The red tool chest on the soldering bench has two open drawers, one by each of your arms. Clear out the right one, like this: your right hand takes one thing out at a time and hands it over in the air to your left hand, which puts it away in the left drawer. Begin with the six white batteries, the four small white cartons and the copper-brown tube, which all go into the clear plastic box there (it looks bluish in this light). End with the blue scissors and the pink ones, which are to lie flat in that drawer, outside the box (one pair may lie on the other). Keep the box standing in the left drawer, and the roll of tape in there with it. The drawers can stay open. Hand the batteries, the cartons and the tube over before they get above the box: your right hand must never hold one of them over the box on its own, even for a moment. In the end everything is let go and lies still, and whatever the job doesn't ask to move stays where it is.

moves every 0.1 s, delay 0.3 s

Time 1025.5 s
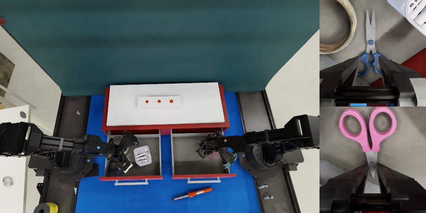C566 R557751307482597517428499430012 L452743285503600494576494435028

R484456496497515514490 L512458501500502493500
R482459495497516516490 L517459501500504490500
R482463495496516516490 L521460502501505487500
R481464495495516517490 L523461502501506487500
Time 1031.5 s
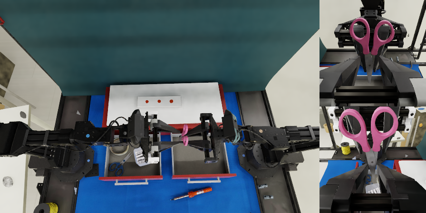C566 R518652289401513499499501600012 L517647289599513502502499400028

L503501500
hold
hold
hold
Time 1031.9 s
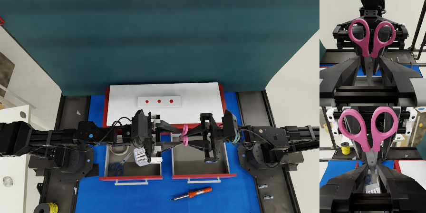C566 R518652289401513499499501600012 L519647289599513502502499400028

L500500500501500500479
L500500500501500500479
L501500501501500500488
L501500501500499500491
L501500502500499500491
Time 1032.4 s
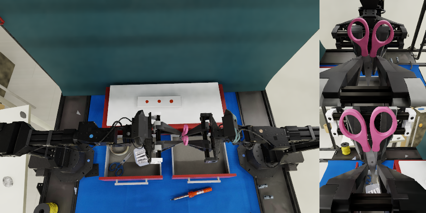C566 R518652289401513499499501600012 L519647289599514502502500400018

L501500501500500500492
hold
hold
R499502501
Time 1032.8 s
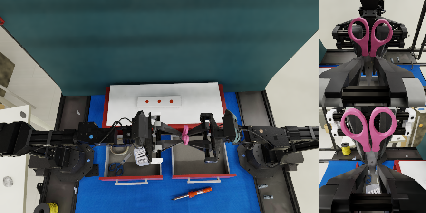C566 R518652289401513499499501600012 L519647289599513502502501400016

hold
hold
R499501501501500499534
R499502500501500499534
R500501502500500500526 L499500500500500500493
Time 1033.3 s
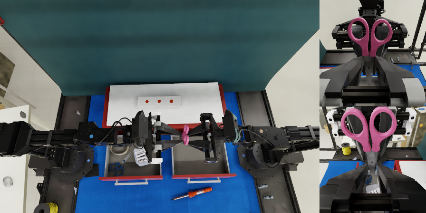C566 R518652289401513498499502600012 L520647289599513502502501400016

R500499502500500500507 L499499500500500500493
L499500500500500500493
hold
hold
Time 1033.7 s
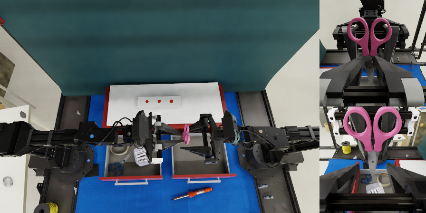C566 R518652289401513498498500600044 L520647289599514502502501400014

R501500500 L493499500
R503500500 L488498500
R505500500 L478505500506501503490
R508500500 L472515500512503507490
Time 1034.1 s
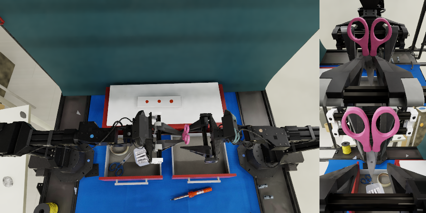C566 R518652289401513498498501600045 L520647289599514502502501400014

R510500499 L472523499518504510490
R510502499 L474526500519505511490
R511504499 L477528501519506512490
R511505500 L478529501519506512490
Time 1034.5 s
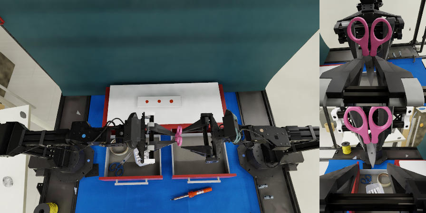C566 R519651289401513498498501600045 L513648289598517501500510400014

R512505500499500498500 L479530502518506512490
R513504500 L479531502518507512490
R513504500499500497500 L480531503518508512490
R514503500500500496500 L480531503518508512490
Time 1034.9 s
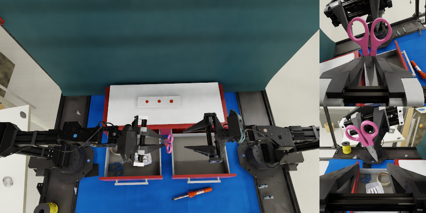C566 R521651289401513498498500600045 L505656288595530499489532406014

R515504500500500495500 L480531502517509512490
R515503500500501495500 L480531502517510511490
R515502500499501495500 L480531502516510511490
R514500499500500495500 L480531502516510512490
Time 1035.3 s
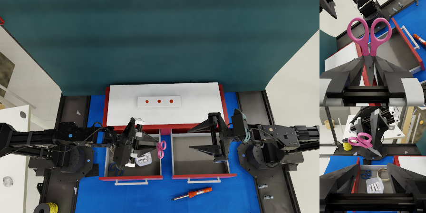C566 R525651289401516498498500600045 L499664287590543498474550417014

R514499498500499495500 L480532502516511512490
R514496498500499495500 L480532502516512512490
R513496498500500495500 L479532502515513512490
R513497499500500495500 L479532502514513512490
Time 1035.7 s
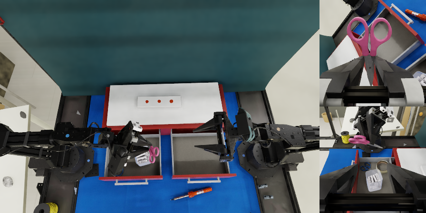C566 R530652290403523499499501600045 L492672287584555496457561434014

R513497498500500496500 L479532501513513512490
R513497498500499496500 L479532501513513512490
R513496497500499496500 L479532500512514512490
R513497498500500495500 L479533501512515512490
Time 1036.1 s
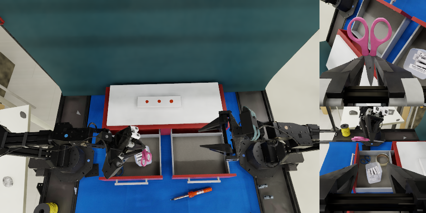C566 R534652290404529499499501600045 L485681287575566495439566456014

R513497498500500495500 L478532501511515512490
R513497498499499495500 L478532501511516512490
R513497497499499495500 L478532500510516512490
R513497498500499495500 L478532500510517512490
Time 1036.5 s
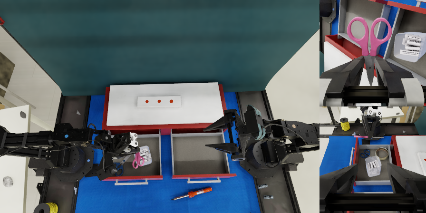C566 R538651290406535500500500600045 L479689286565575493425563480014

R512498499500500495500 L477533500509517512490
R512498498500500495500 L477533500508517512490
R512499499500500495500 L477534500508517512490
R513497499500499496500 L477535501507518512490
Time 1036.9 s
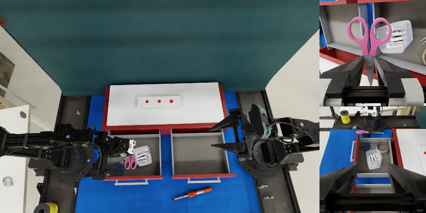C566 R542650290409540499499501600045 L472697286554584491416555506014

R513497498499499495500 L477536501507518513490
R512498498500499495500 L476537500506518513490
R512498499500500495500 L476539500506519513490
R512498499500500495500 L475541500505519513490
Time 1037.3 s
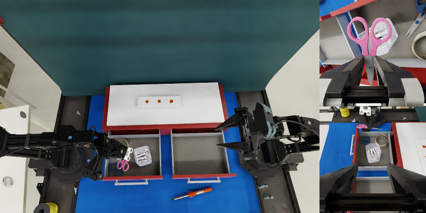C566 R546649290411546499499500600045 L466706286543590490416544531014

R511499499500500495500 L479545500503514511490
R510499498499500496500 L484546500502509508490
R509499498499500497500 L488542500501506506490
R507499498500499497500 L490536500500503505490
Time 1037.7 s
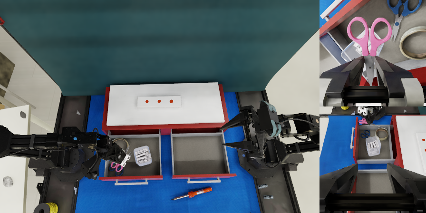C566 R551648290414551500499500600045 L460717285530595488422532553014

R505499498 L492531500499500505490
R504500498 L493526500499499504490
R503501498500499498500 L493522500499499504490
R502501498 L492520500499500504490
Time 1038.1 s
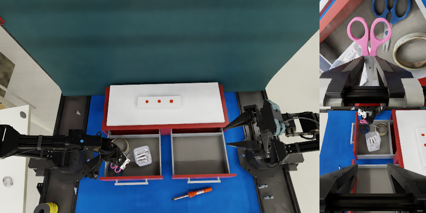C566 R553648291416554500500500600045 L458728285526596488425527560014

R502501498 L492519500499500504490
R501501498 L492518500499500504490
R501501498 L491518500499500504490
R501501498500499499500 L491517500499499504490
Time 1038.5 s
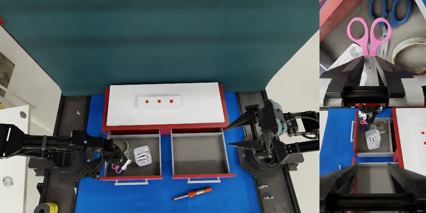C566 R555648291417555500500500600045 L458733285525596488424527559014

R501501498 L491514500499499503490
L492511500499499503490
L491510500499500504490
L491509500500500504490
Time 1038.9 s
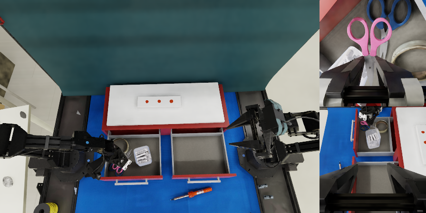C566 R555648291417556500500500600045 L458736285525596488424527559014

L491509500500500504490
L491508500499500504490
L493506500499500503490
L496503500
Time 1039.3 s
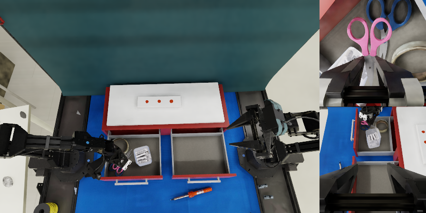C566 R555648290417556500500500600045 L458737285525596488425527560014

L497503500
hold
hold
hold
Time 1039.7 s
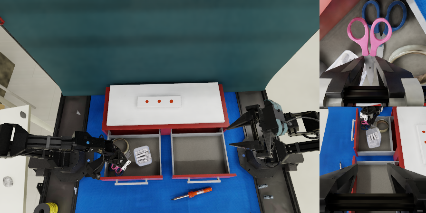C566 R555648290417556499499500600045 L456738285523596487424526559014

hold
L498502498498498503490
L496504496495497507490
L498502496495497506490
L502502498497497502490
L504503499
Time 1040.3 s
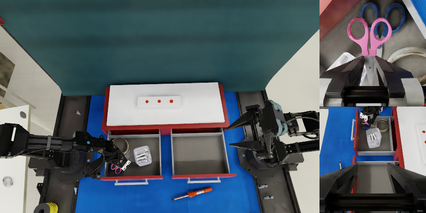C566 R555648290417556499499500600045 L455739285520597486423525558014

L504503500
L503504500
L502506500
L501506500
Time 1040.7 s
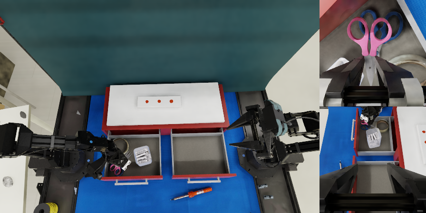C566 R555648290417556499499500600045 L454741284517597483420524555014

L501506500
L500507500
L501506500
L501506500
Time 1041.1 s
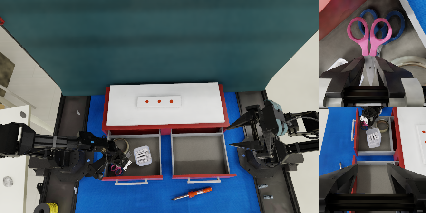C566 R555648290417556499499500600045 L455743284517597483420524555014

L500507500
L500506500
L500507500
L500508500
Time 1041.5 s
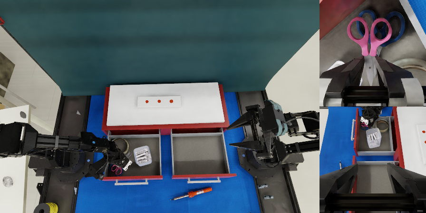C566 R555648290417556499499500600045 L455745284517597483420524555014

L500506500
L500503500
hold
hold
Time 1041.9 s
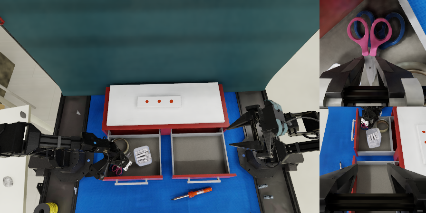C566 R555648290417556499499500600045 L455748284517597483420524555014

hold
hold
L501500500500500500518
L501500500500500500518
L500500500500500501515
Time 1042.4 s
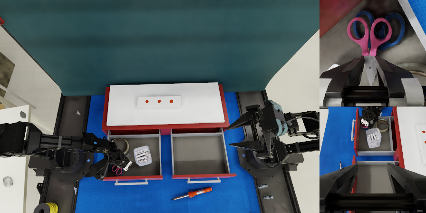C566 R555648290417556499499500600045 L455748284517597483420524555014

hold
hold
hold
L502499500
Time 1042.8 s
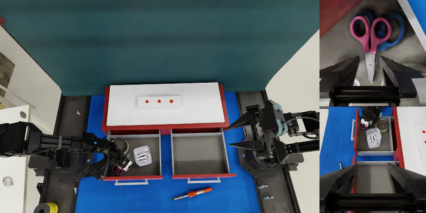C566 R555648290417556499499500600045 L454748284517597483420524555031

L502499500
L502499500
L502488500
L501478500
L501461500
L501449500
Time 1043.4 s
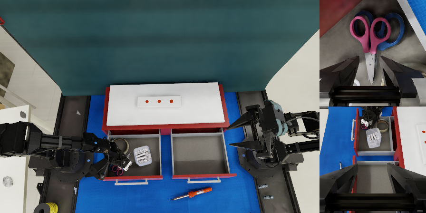C566 R555648290417556499499500600045 L454748284516597483420523555031

L502441501500497498500
L501441501500494498500
L503449502499487497500
L505458503499482496500
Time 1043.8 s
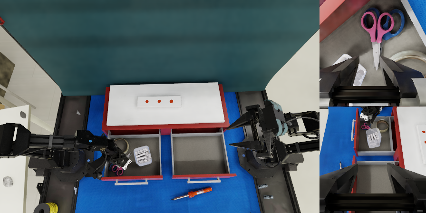C566 R555648290417556499499500600045 L455735284516597483419523554031

L506467503499480496500
L507472503499480496500
L506476502498480495500
L507476501498480494500
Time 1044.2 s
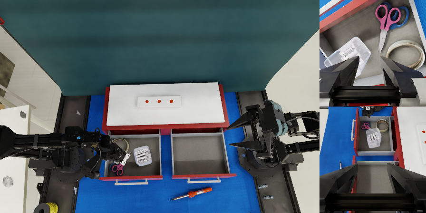C566 R555648290417556499499500600045 L456719285522596485411526538031

L507476501497481494500
L508476501497481494500
L508476501497481494500
L507477501496481494500
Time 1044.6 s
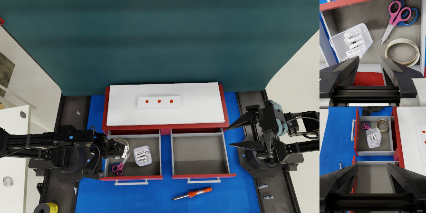C566 R555648290417556499499500600045 L457711287530595490406531512031

L507476500496481493500
L508476501495481493500
L508476500495481493500
L508476501495481493500
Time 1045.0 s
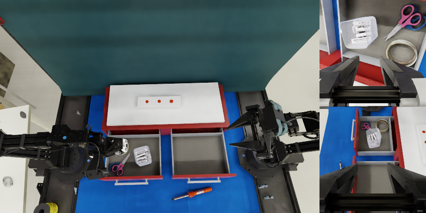C566 R555648290417556499499500600045 L459704288537593495408536486031

L507476501495482492500
L507476501495482492500
L506483500497489494500
L505489498499496496500
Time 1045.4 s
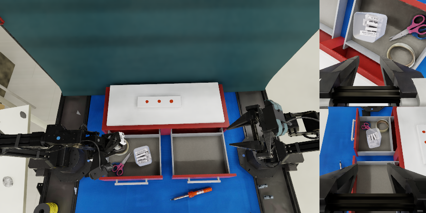C566 R555648290417556499499500600045 L461697289544590500417540461031

L504494498
L503495498
L503495498
L503495498
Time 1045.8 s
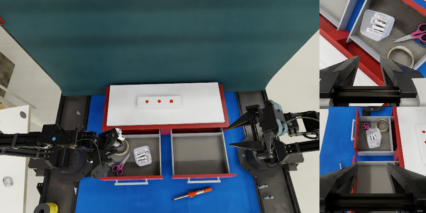C566 R555648290417556499499500600045 L462693290547588503425542449031

L502497498
L502499499
L501499499
hold
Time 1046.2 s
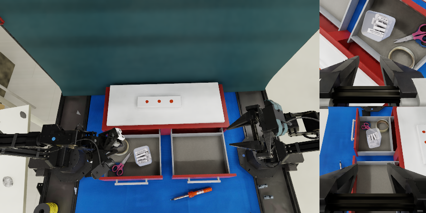C566 R555648290417556499499500600045 L462692290548587503426543449031

hold
hold
hold
hold
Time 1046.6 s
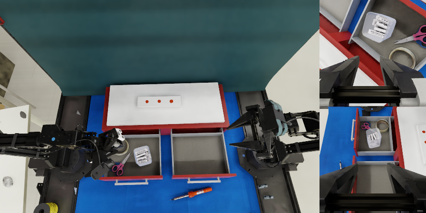C566 R555648290417556499499500600045 L462692289549587503426544449031

hold
hold
hold
hold
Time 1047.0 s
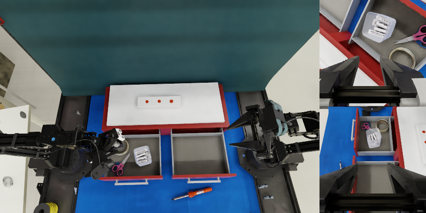C566 R555648290417556499499500600045 L462692289549587503426544449031

hold
hold
hold
hold
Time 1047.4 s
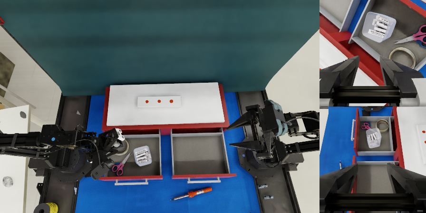C566 R555648290417556499499500600045 L462692289549587503426544449031

hold
hold
hold
hold
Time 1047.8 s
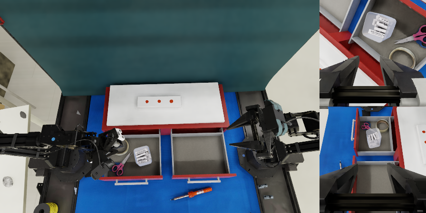C566 R555648290417556499499500600045 L462692289549587503426544449031

done
